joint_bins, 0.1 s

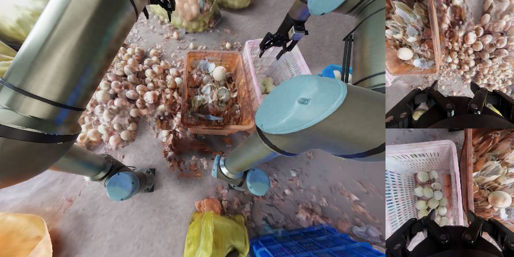R joints 67 -74 68 -85 -91 -15, 610 -424 359, 0 -1 -100, 12 99 -1, 88. L joints 59 -78 61 -96 -80 -24, 656 121 496, 40 -3 -92, 8 100 0, 87. Camera 74 4 768, 33 -3 -94, -3 -100 2

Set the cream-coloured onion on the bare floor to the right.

137 129 130 125 128 147 255 128 128 128 128 128 128 255
